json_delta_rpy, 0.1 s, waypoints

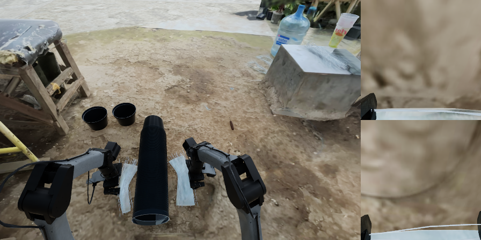R 354 -124 14, -1 7 -100, -99 -14 0, 98. L 322 243 14, 0 -8 -100, 99 15 -1, 97. Camera -73 -35 861, 70 -2 -71, -1 -100 3

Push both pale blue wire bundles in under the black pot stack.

{"right": {"position": {"x": -4.1, "y": 44.9, "z": 2.2}, "rotation": {"roll": 2.6, "pitch": 0.8, "yaw": -2.5}}, "left": {"position": {"x": 7.8, "y": -34.6, "z": 2.1}, "rotation": {"roll": -2.1, "pitch": -0.4, "yaw": 0.1}, "grip": 1.00}}
